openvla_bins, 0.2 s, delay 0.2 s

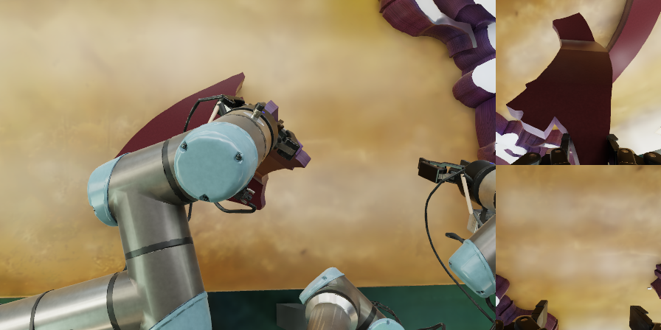R 394 -3 916, -15 -25 96, -99 -4 -16, 87. L 29 -76 733, 20 -25 95, -83 -56 3, 42. Camera 1236, 15 -24 -96

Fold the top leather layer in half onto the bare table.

128 128 128 128 128 128 255 142 145 138 130 127 123 13
